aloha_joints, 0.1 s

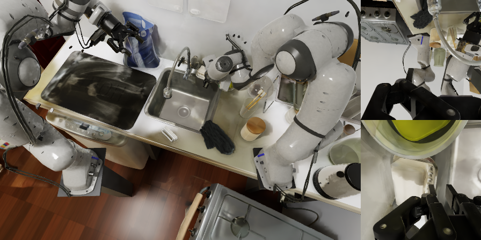R joints 27 22 0 -133 -83 174 41, 467 -168 48, 41 10 -91, -85 41 -34, 24. L joints -39 3 28 -117 -55 87 119, 406 168 366, -48 -73 -49, 86 -51 -9, 89. Camera -245 -2 1070, 41 -1 -91, -2 -100 0
[-0.683, 0.044, 0.488, -2.037, -0.959, 1.511, 2.081, 1.00, 0.475, 0.382, 0.000, -2.321, -1.451, 3.035, 0.715, 0.27]

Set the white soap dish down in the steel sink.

[-0.683, 0.044, 0.488, -2.037, -0.959, 1.511, 2.081, 1.00, 0.490, 0.430, -0.012, -2.274, -1.514, 3.035, 0.798, 0.27]
